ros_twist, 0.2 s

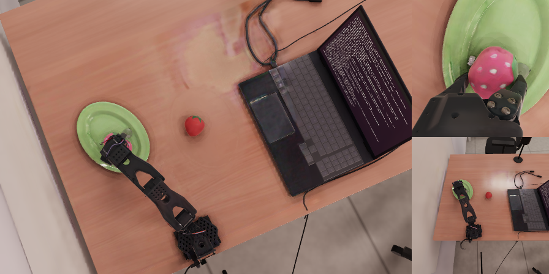R 277 97 27, 13 5 -99, 57 -82 3, 57. Camera -96 15 1587, 19 -9 -98, -44 -90 0

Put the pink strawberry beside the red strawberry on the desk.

twist: {linear: {x: 0.002, y: 0.002, z: -0.001}, angular: {x: 0.00, y: 0.00, z: 0.00}}
gripper: {position: 0.017}
